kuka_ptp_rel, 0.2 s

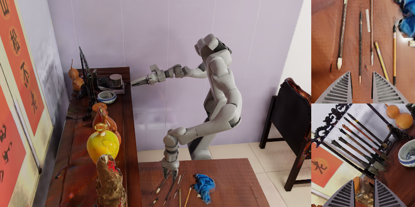R joints -97 -30 -20 -152 63 5 -53, 502 -148 486, 97 3 -25, -18 -62 -77, 37. L joints 93 82 6 -102 22 -14 -62, 314 458 155, 0 1 -100, -87 49 0, 40. Camera 517 1572 1486, -8 -82 -56, -99 10 0

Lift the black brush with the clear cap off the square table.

R: PTP_REL {A1 -0.03, A2 0.08, A3 0.06, A4 -0.01, A5 -0.03, A6 -0.11, A7 0.05}
R: GRIP(36.6)
L: PTP_REL {A1 -1.60, A2 -1.26, A3 1.64, A4 0.54, A5 1.28, A6 -0.11, A7 -0.04}
L: GRIP(39.2)
